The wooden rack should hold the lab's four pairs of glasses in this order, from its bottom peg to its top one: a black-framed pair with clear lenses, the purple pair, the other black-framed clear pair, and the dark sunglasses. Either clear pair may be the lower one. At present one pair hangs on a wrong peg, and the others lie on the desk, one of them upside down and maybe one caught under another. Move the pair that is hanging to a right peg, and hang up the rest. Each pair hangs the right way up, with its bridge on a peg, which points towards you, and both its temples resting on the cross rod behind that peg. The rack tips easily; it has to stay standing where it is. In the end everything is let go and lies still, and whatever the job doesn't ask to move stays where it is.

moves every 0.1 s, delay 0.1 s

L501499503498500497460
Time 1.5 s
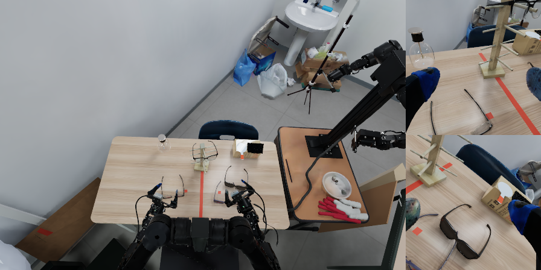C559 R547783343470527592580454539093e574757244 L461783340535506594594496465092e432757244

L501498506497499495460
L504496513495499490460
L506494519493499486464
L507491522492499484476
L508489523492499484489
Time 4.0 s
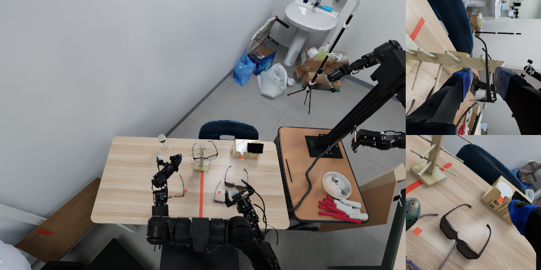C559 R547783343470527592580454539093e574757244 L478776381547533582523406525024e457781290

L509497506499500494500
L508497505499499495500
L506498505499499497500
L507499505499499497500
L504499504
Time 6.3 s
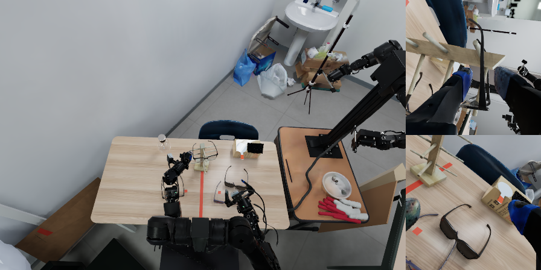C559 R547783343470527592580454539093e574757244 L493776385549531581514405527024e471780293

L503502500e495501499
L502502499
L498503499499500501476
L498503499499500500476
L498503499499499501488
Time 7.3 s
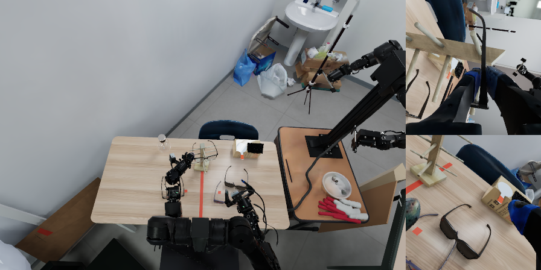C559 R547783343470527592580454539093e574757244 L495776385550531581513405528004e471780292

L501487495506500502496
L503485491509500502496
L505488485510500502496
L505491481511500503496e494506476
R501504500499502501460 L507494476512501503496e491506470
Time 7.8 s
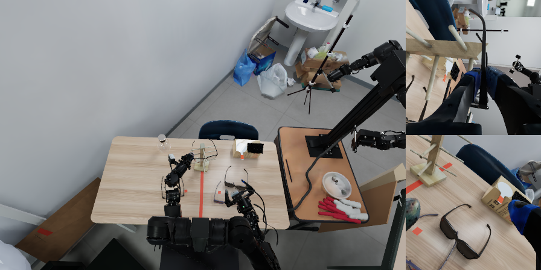C559 R547783343470527592580454539093e573757244 L495769381548519586516402513004e470781287

R503508500497504502460 L508498472512501503496
R506517499494508505460 L508502467508500503496
R508522500492510507464 L510503464505500502496
R509526500491512508476 L510508465502501500496e489498461
R510527501491513508490 L510515466499501498496e485496463
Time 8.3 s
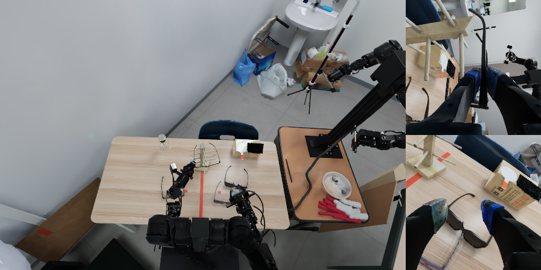C559 R550791342480534592588465533026e570759243 L498768367547507588519402498004e468782272

R509526500491512508500 L507529477496502499496
R508524500492511507500 L505537487495502499496
R506517501494509505500 L502533495496501499496
R505516501494508505500 L501534497496500499496
R506517501494509506500 L500536499497500499496
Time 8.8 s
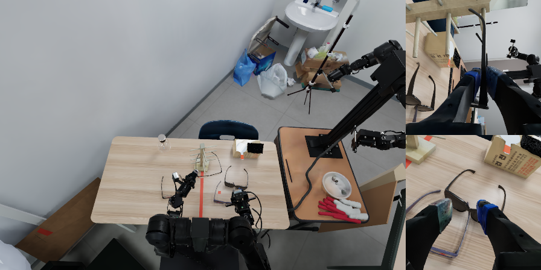C559 R554801342491545589595478520025e565764244 L501780360549509586518402500004e464781264

R506518500494509506500 L501539499496501499496e494500501
R506519500494509506500 L500539500497501499496e494501503
R506519500493509506500 L500540500
R506518500493509506500 L500537501498501500496
R505518501494509506500 L500535502
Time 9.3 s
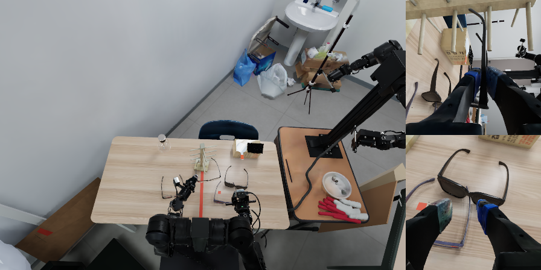C559 R557810342499554584599490507025e562767246 L501800360551513585517402505004e463781265

R505518501495508505500 L500530503500501501496
R504516500495507504500 L500527503
R503511501496505503500 L500519503
R501512501497504503500 L501511503
R501513501498503502500 L501506502
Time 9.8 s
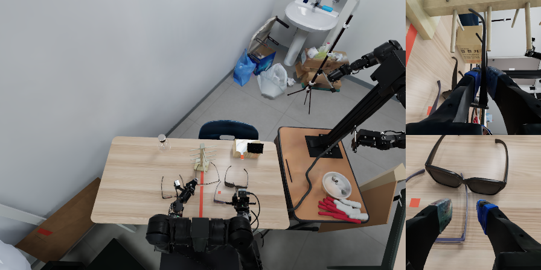C559 R560817342504560580600496497025e559770248 L500812360551514585518402505004e463782269

R501513500498502502500 L502503502
R501510501499502502500 L502503502
R500508501 L502502502
R499508501500502501500 L501502502501500501496
R499508501499502501500 L502501501
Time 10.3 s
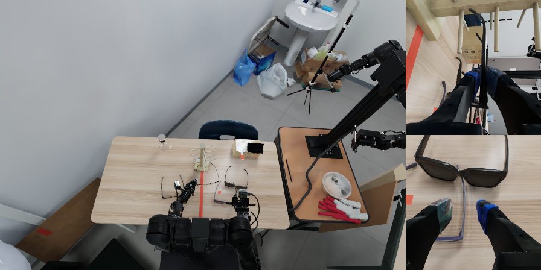C559 R561822341506562578600498494025e558771250 L500814361551514585519402505004e463782270

R499508501 L502501501
R500505501 L502500501
R499502501 L502499501
R498500502 L502498501
R498500502 L502498501
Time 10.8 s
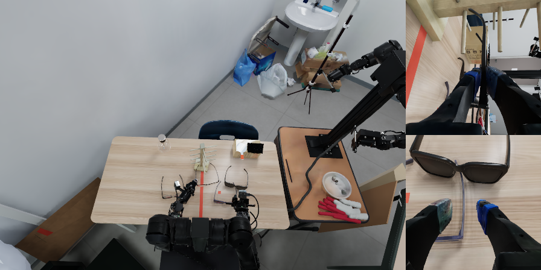C559 R561824341506563577600499493025e557772250 L500815361551514585520402505004e463782271

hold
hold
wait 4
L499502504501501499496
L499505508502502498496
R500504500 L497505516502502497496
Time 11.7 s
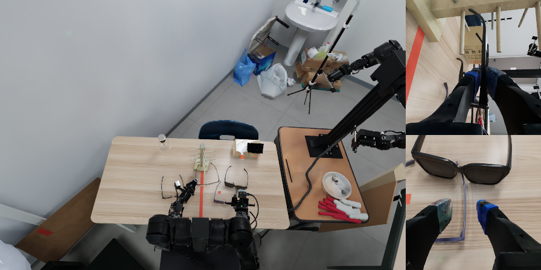C559 R560824342506563577600499493025e557773251 L500816362552512584518402502004e463782274

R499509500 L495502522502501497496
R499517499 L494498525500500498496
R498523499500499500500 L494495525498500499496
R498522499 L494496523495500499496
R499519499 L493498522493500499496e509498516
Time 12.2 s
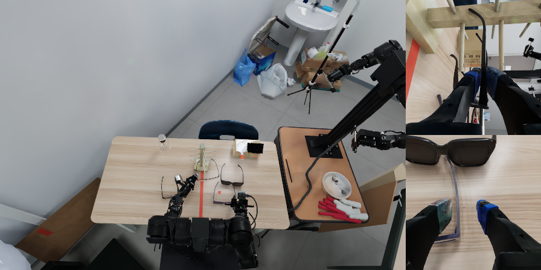C559 R560832341507563578600498493025e556774253 L500816372554512583514401505004e464782283

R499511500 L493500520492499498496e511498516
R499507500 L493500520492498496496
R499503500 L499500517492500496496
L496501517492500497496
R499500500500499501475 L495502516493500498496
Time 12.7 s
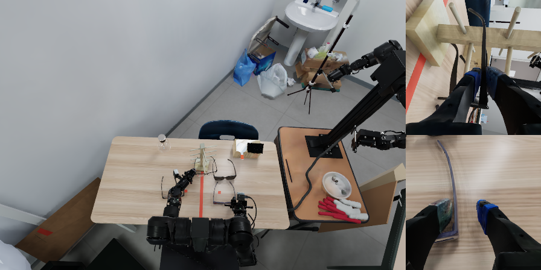C559 R560836341507563578600498493025e555775255 L497818380555523580512403520004e466781291

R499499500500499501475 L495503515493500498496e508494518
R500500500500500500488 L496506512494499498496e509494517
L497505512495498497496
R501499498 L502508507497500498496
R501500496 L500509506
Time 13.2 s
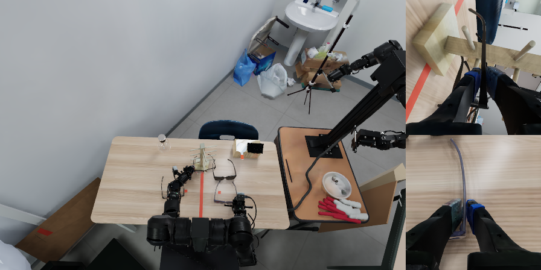C559 R560836341506563578600499493003e556775254 L496821385555530578510405529004e467778298

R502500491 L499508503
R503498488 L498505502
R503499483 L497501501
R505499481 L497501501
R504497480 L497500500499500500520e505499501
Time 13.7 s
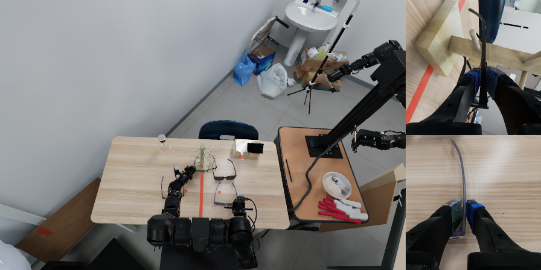C559 R560835337505562578600499494003e556773250 L497823385556530578510405529004e467777302

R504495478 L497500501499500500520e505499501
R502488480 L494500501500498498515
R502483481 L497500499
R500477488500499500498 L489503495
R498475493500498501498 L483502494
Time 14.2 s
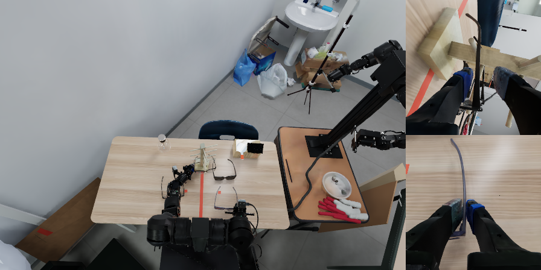C559 R559829329504562578600500495003e557768244 L495823385556529578508405529023e467777301

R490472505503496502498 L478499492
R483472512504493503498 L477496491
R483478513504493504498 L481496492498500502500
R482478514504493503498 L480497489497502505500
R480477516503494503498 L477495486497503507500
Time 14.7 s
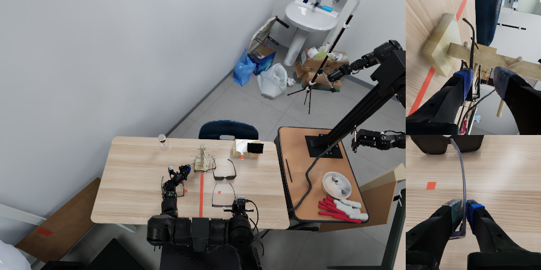C559 R553818333495558581600504503003e559766242 L488819383557530576510405530023e465779297

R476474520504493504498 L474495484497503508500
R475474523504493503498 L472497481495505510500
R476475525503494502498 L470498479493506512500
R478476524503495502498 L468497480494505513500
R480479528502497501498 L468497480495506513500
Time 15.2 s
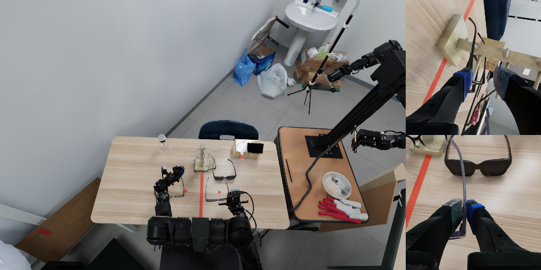C559 R542807343483555582599509514003e559770248 L477814377559542569525409534023e459781291

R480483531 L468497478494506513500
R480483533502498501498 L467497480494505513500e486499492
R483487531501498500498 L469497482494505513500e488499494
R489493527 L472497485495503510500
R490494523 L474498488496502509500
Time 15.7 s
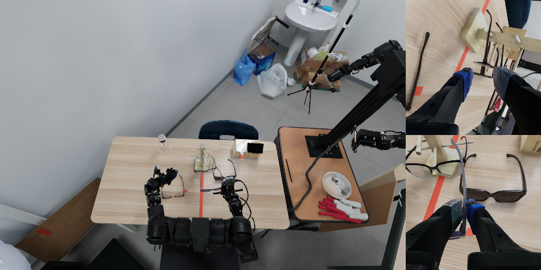C559 R534802356481555581598509517003e557776260 L468811369559556558544418536023e452780288

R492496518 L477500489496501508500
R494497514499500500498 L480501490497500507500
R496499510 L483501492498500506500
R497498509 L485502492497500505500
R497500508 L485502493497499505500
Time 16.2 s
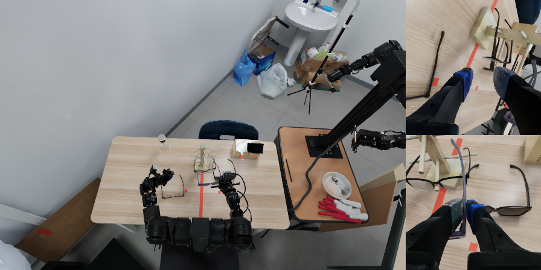C559 R532801363481556581598509517003e556779268 L463810365557562554551422536023e448779287

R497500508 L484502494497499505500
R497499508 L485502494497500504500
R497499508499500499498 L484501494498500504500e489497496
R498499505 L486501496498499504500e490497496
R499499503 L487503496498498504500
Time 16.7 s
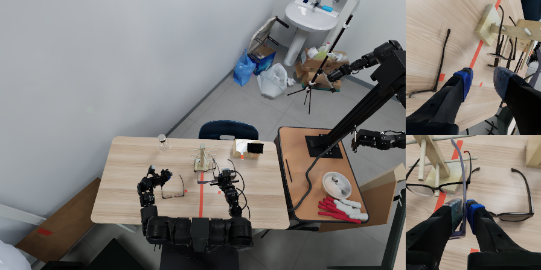C559 R531800366481557580598508518003e555779272 L460809364556565551554424537023e445779286

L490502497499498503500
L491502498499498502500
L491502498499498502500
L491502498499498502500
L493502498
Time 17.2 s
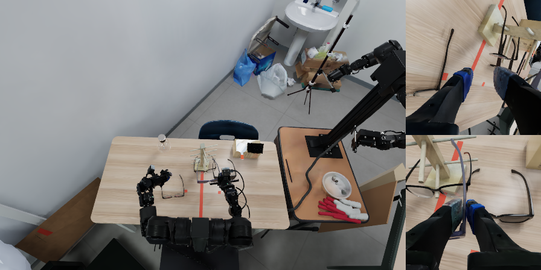C559 R531800366481557580598508517003e555779272 L459810363555566552555425537023e444778286

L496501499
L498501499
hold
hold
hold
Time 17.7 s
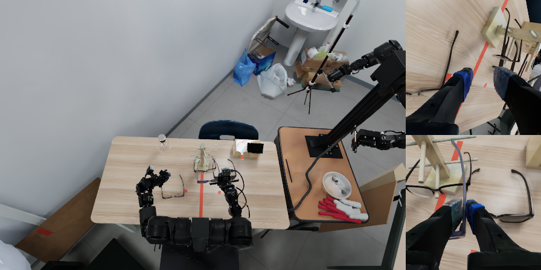C559 R531800366481557580598508517003e554779274 L458810363554567552555426538023e444778286

hold
R498497505499500498498
R496494511498499497498
R494491522498498496498
R494491529497498494498
R493494531497498495498
R492497531499499497498
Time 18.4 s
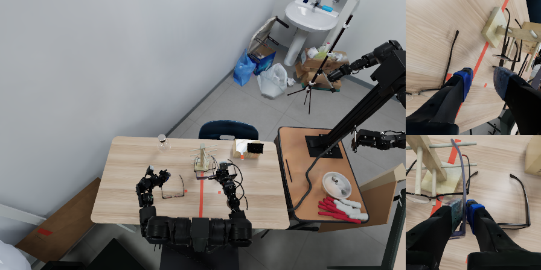C559 R529799375484564576598502519003e552779285 L458810363554567552555426538023e444778286

R493503527497500498498
R492506524494500499498
R494505521494499499498
R495505519495499498498
R495506515497499499498
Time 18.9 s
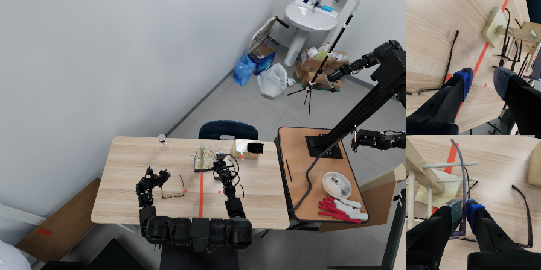C559 R527802386487570570598501518003e549776298 L458810363554567552555426538023e444778286

R494506513e501492515
R497506510e504494510
R501506507
R502505504
R501504502
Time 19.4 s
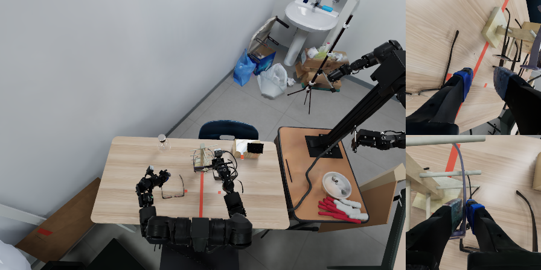C559 R525805390486571569598500520003e548773303 L458810363554567552555426538023e444778286

hold
hold
R499499501501500500522 L502501499499501503500
R499499500501500500522 L504503498498503505500
R499497500500500500516e507497502 L510507496495506509500
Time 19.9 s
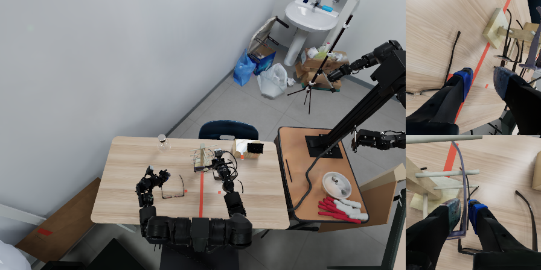C559 R525806391486571569598500520022e549773303 L458811363552569550558428538023e443778286

R501495500e508497503 L513510494493509513500
R506488502 L515508495493511515500e489494508
R508484502 L515507496493511516500e489493511
R511481499 L513509496493511518500
R514480497 L514508497494511517500
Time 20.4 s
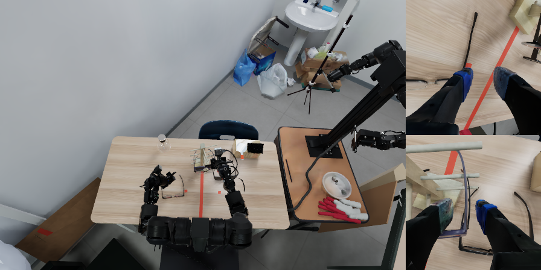C559 R526801390485572568598500521023e552772302 L464817358538587531580452536023e441776289

R515482488503499501500 L515507497493511516500
R513486478504498502500 L516507497493511515500
R509497466505496502500 L515506498494510514500
R504504460506495503500 L514506498495509512500
R502507462506495503500 L513505499496508510500
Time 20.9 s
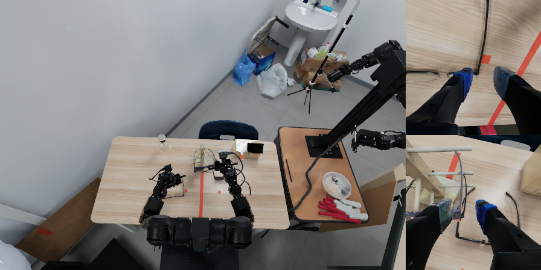C559 R529793381480564574597502525023e559774294 L469821355517597516595480525023e443775297

R502508464505495502500 L512505499495507509500
R501506467505495502500 L511505499495506509500
R501506470504496502500 L510504500496505508500
R502506475503497501500 L509502500497505506500
R503505485 L506500502499503503500
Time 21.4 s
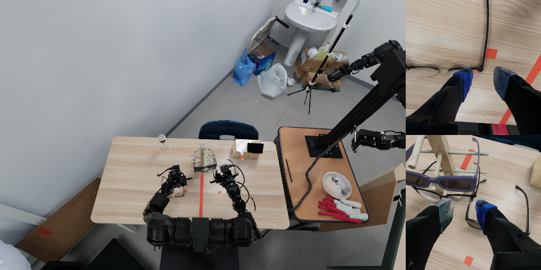C559 R528795367471555578594502533023e564776278 L473824353503600507599496516023e446774302

R503503490 L504504502500502503500
R502501493501499500500 L503508501499502503500
R502501493 L505509500498502503500
R502502493500499500500 L504507501499502502500
R502501494 L504506502500502502500
